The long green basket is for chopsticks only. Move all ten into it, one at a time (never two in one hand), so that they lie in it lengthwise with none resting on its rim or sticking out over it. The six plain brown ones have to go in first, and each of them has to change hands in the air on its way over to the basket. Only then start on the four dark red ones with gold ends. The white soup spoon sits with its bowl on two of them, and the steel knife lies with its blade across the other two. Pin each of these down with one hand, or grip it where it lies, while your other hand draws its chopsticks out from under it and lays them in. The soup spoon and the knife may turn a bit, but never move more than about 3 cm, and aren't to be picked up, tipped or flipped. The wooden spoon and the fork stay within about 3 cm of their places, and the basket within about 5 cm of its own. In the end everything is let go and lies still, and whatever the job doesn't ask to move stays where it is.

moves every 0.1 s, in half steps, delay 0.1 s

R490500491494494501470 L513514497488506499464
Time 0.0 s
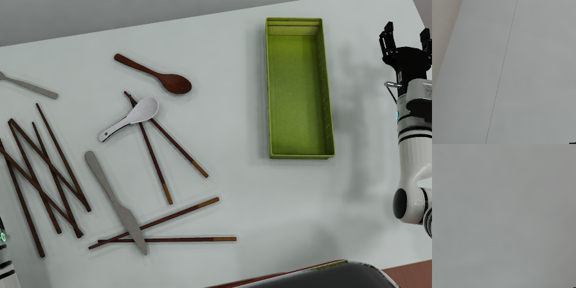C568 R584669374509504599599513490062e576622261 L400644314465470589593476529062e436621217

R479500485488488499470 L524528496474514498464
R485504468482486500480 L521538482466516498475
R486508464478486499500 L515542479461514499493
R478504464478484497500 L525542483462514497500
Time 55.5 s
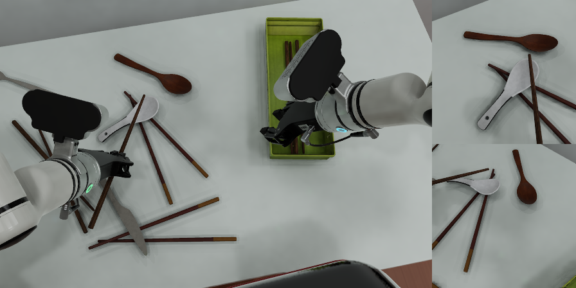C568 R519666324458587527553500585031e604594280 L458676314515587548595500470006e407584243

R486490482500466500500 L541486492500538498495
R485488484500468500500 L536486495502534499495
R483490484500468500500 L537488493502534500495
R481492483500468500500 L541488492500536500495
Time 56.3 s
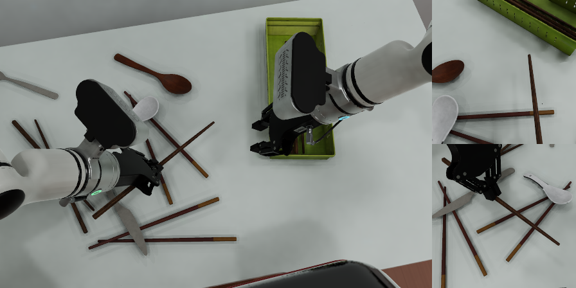C568 R513663316451587503506499600031e600588286 L475672308538587533565501424006e409573250

R480498481498470501500e472492520 L543492486499532498495
R480496481500474502500 L538494489499526498495
R485498486500480500500 L529496491498520500495
R492498490500488500500 L518496494498510500495
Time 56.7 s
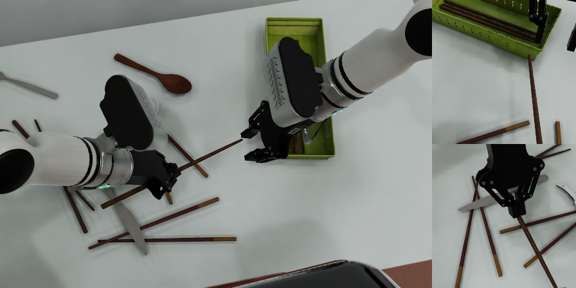C568 R510663313450587493485500599031e596587289 L482671305544587524546501411006e412574252

R494500492498490500500 L515496498498510500495
R494500492498488500500 L515498498500512500495
R490498491500488500500 L519496497500512498495
R492498490500490500500 L518498494500514500495
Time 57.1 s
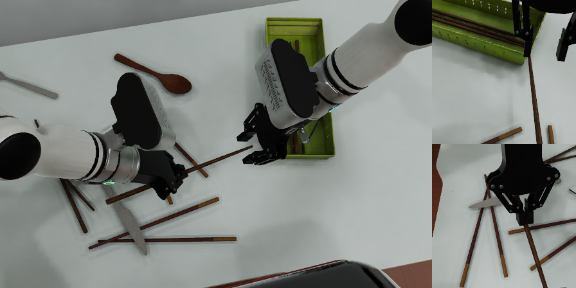C568 R508663311452587489477500597031e593587291 L485670305546587520538501408006e413575254

R492500490500490500500 L517498496498512500495
R494500492500490500500 L518496494498512500495
R495500495498494501500 L511496497
L506498499
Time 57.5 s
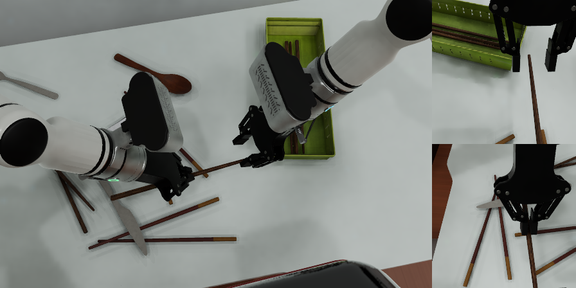C568 R507663310452587486471500596031e591587292 L487670303548587515531500405006e415576255

hold
R499498498
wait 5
R493510496
R487522495
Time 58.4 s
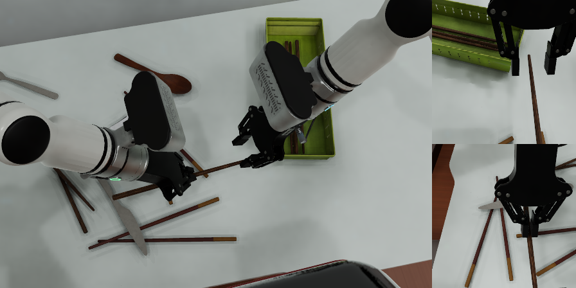C568 R507663310452586485470500596031e591587292 L488670303548587515530500405006e415576255

R485530494
R484530496
R486526497
R488522497
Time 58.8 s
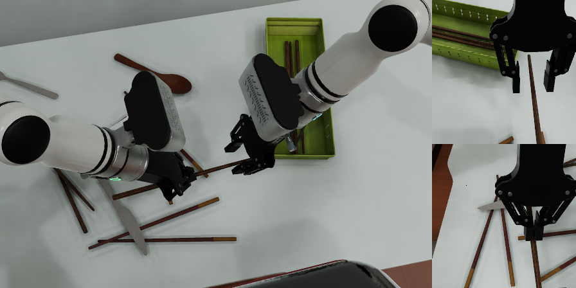C568 R504668309452586485470501595031e588590292 L488670303548587515530500405006e415576255

R494514499502498499469
R498506500502498499469
R500500502500500500481
hold
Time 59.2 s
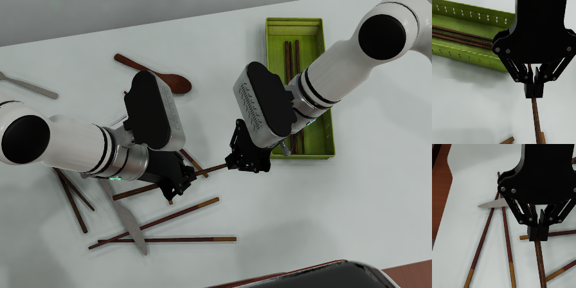C568 R503671308453587485469500595005e587591291 L488670304548587515530500405006e415576255

hold
hold
L500502498500500500521
L500502500500500500521
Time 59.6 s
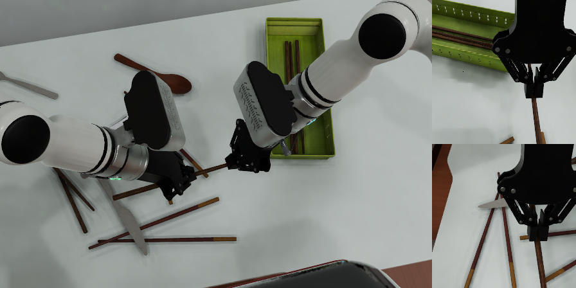C568 R503671308453587484470500595005e586591291 L488670304548587515530500405007e415576255

L500500500500500500517
L498500500
hold
hold
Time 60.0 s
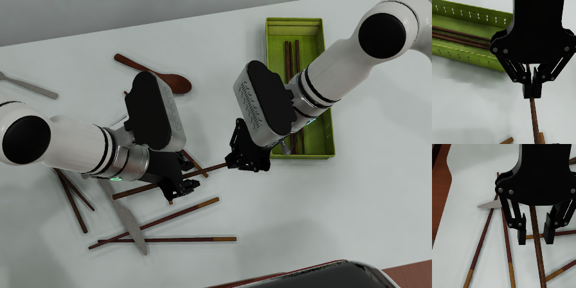C568 R503670308452587485470500595005e587591291 L488670303548587515530500405025e415576255

hold
L494480501500498500500
L490460498
R509502506500514500496 L481458502502484500496
R517504514500526500496 L473470502502472500500
R529508517502530499496 L467490502502468500500
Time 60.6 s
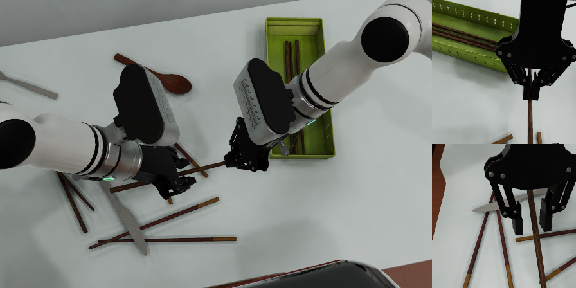C568 R502670309451586486474501597005e587591291 L487664303547586517536499407025e413572254

R528508519502532499496 L468504506502464500500
R529508517502530499496 L470510503503464503500
R528508519502530499496 L476508504504466501500
R528508519500530498496 L477508503504468501500
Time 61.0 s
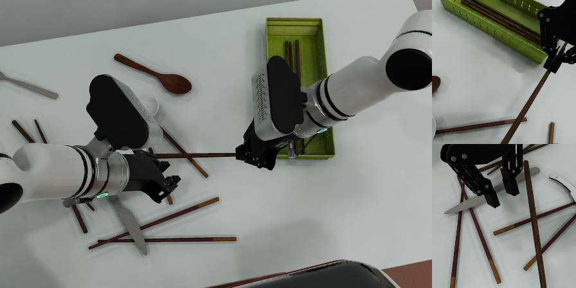C568 R507671313450586500500500600005e596592287 L479665303539587530563499422022e409567251

R526506519500532500496 L473512500502466500500
R527506517502532500496 L476514498502466500500e488554472
R527508515502530499496 L476516496500464500500
R527508515500530498496 L477518492500464502500
